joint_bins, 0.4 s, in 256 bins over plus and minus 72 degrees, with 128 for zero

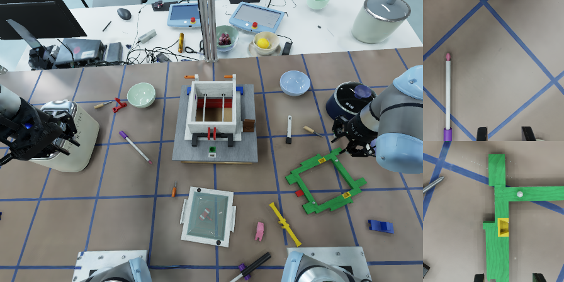R joints 67 -99 121 -115 -91 45, 427 -415 181, 2 -3 -100, -93 -37 -1, 38. L joints -70 -73 -104 -93 90 152, 392 373 334, 0 0 -100, -76 65 0, 28. Camera 182 -28 795, 41 4 -91, -2 -100 -6

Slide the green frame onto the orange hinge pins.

125 141 136 108 128 125 110 128 128 128 128 128 128 80
